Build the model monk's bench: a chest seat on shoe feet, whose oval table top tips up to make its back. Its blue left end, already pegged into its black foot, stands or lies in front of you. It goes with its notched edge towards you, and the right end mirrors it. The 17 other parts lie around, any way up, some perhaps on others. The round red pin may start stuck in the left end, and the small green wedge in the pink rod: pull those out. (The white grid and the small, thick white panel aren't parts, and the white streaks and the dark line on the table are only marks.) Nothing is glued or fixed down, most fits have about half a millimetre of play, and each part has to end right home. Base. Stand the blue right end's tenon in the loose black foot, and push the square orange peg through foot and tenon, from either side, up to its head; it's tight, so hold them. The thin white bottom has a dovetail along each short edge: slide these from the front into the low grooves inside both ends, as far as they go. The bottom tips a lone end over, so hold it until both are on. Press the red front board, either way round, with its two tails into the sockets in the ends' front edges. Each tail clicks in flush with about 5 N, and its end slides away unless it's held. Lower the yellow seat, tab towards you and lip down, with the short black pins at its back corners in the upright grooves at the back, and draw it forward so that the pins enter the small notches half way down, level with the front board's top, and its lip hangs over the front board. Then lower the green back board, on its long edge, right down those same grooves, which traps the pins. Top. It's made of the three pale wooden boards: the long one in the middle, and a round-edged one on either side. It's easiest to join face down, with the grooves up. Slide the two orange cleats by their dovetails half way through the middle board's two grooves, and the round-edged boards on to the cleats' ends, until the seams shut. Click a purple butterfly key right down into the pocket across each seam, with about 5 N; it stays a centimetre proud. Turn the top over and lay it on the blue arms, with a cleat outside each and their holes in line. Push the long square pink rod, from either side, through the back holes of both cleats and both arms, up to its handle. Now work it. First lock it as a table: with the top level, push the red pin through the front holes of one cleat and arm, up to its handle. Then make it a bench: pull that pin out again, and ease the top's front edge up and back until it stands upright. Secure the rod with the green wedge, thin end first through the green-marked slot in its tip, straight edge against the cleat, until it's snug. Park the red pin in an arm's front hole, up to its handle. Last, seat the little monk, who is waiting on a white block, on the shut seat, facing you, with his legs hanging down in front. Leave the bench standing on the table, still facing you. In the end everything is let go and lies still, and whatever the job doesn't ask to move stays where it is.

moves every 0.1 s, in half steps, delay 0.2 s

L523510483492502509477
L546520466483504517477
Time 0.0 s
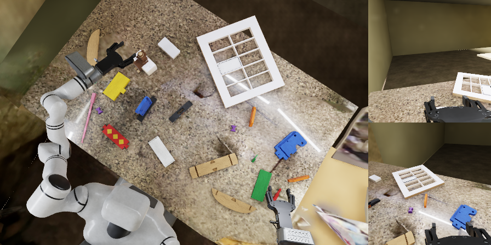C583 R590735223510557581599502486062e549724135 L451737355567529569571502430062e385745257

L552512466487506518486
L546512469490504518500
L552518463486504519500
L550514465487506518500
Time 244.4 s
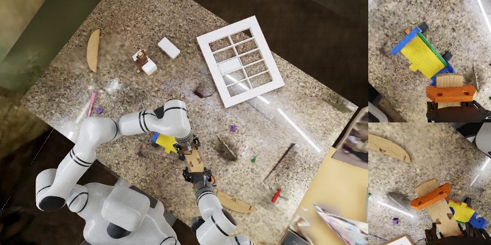C583 R514731240490594532401489501061e561662179 L510744257513596474592498539050e449677271

R491504484495480490500 L490494496504512501490
R495504490497488495500 L492496500501506501490
R495502490498488496500 L492496500501504501490
R495504488497486495500 L490496499501508501490
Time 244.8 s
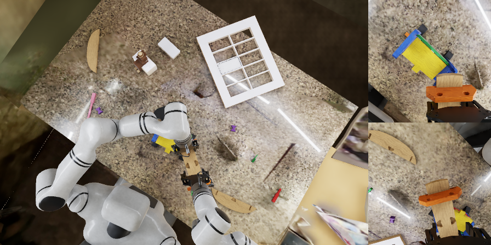C583 R513731238492595529401495488061e561663182 L508743256510596475595498532050e449677271

R494504486495484493500 L491496498501510501490
R495504488497484492500 L491496498501508501490
R497502492497488495500 L493498496501506501490
R498502496 L496498499
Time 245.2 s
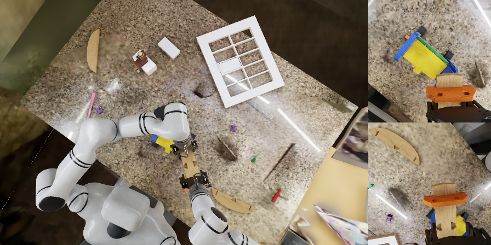C583 R512732236493596526403499478061e560663185 L507742256509597475596498527050e450676270

hold
hold
hold
hold
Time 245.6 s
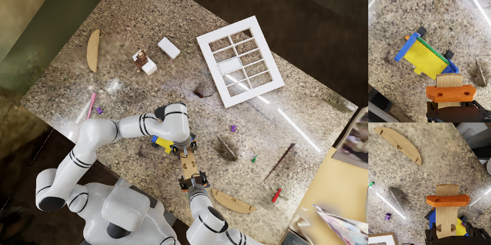C583 R511732235493597525403500474061e560663186 L506742256508597476597498525050e450676270

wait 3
R500506500
R500512503
R500512503
R499512501503500500500
R499514501
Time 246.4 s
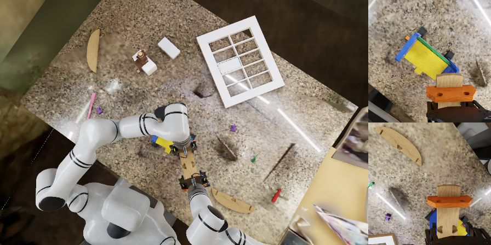C583 R511733235493597525403500474061e560663186 L506742256508597476597499525050e450676270

R500510503
R500510503
R499514501
R499512501
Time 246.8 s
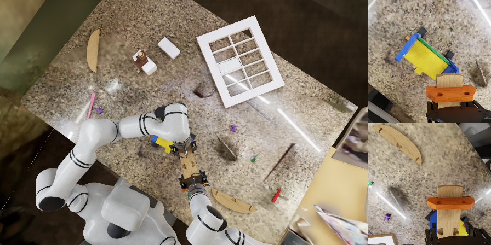C583 R511735236494596526403501474061e560664186 L506742256508597476597499525050e450676270

R497512503
R499514504
R499512501
R499512501
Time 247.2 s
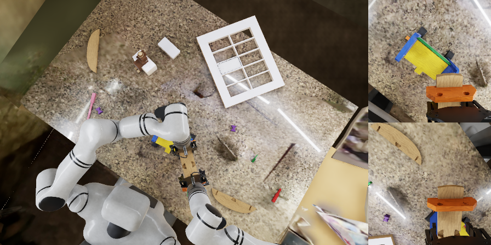C583 R511738236494596526403501474061e561665187 L506742256508597476597499525050e450676270

R499514504
R499512504
R497512503
R497514503
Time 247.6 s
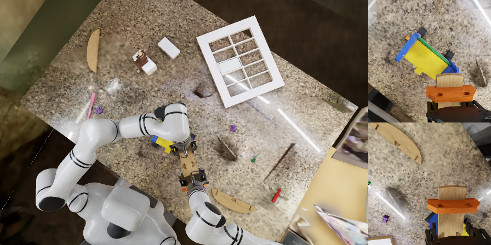C583 R511740237494596526403501474061e561666188 L506742256508597476597499525050e450676270

R499512501
R499506501
hold
hold
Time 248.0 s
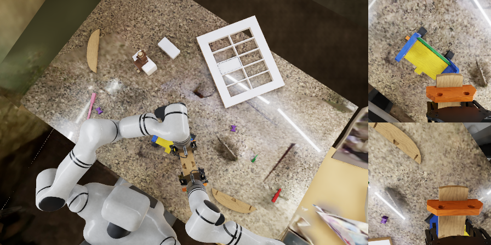C583 R511742237494596526403501474061e561667189 L506742256508597476597499525050e450676270

hold
R500500500501500501460
R500500500501500501460
R500500500500500500460
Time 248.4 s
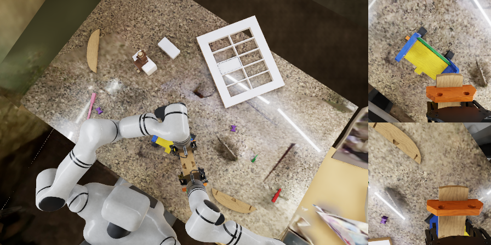C583 R511742237493596526403500474055e561667189 L506742256508597476597499525050e450676270

R500500500500500500460
R500500500500500500460
hold
hold
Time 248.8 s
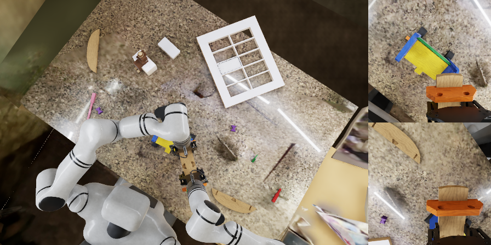C583 R511743237493596526403500474050e561667189 L506742256508597476597499525050e450676270

hold
hold
L500500500500500500514
L500500500500500500513
L500500500500500500511
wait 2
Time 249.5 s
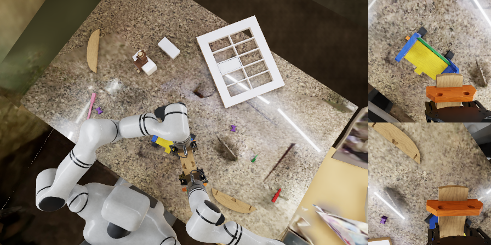C583 R511743237493596526403500474050e562667189 L506742256508597476597499525060e450676270

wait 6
R505522497500502500490 L499476504
R510544495500504500490 L496454507
R525538514504518501490 L499464504
R536520538510532504490 L499486501
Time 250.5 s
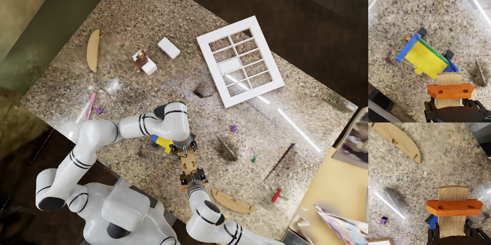C583 R512745237494596527403501475050e562668188 L506739256507597476597499524061e450674269

R552518538509534502490 L499496501
R562526526504532501490 L499496501
R552522517503526500490
R546530509500522500490
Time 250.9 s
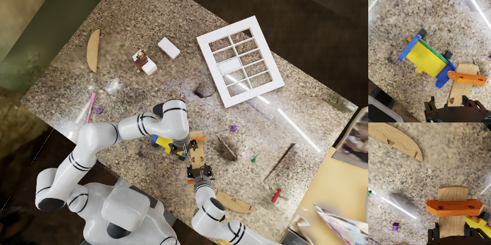C583 R520751243498595532400500495050e564671186 L506736257508597476597498525061e451672267

R548542506499522501490e514534491 L499498499
R552550501497524500490e514542491
R531532498497516500490
R527536494496514502490
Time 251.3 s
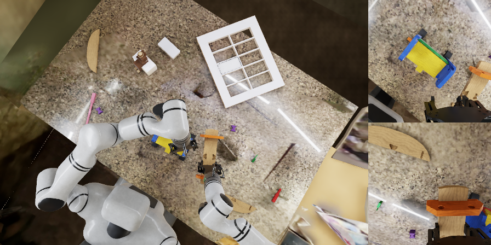C583 R531758245504594532401500512050e566676183 L506735257508597476597498525061e451672267

R534550495496518502490 L500502500
R541562491496522502490
R522540496499514501490
R519542493496514502490
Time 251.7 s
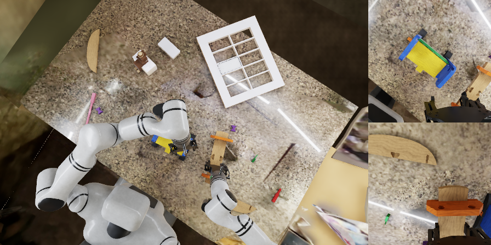C583 R538767244508595529403500524050e568681182 L506735257508597476597499525061e451672267

R521550495497516503490 L500504500
R519550493496514502490 L500504500
R515540495496512502490
R510528498497510503490
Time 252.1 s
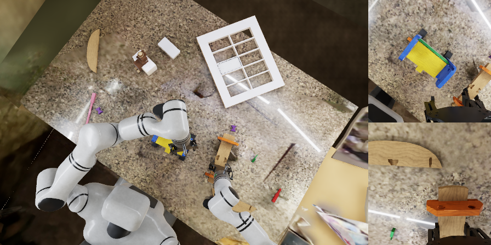C583 R543776242510596526406500535050e569687181 L506736257508597476597499525061e451672267

R504526498 L501502501
R500524500
R497520500
R499516501
